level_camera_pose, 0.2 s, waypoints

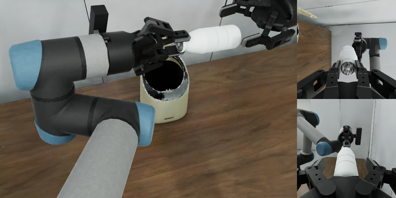R 175 449 443, -93 0 -37, -37 0 93, 82. L 57 451 399, 90 23 37, 22 -97 8, 29. Camera 780, 0 86 52, 100 0 0
R544612361407500463463500593082 L514613350590523537522403508029

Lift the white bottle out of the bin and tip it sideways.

R544612361407501463463500593081 L514612349592502538502400500000
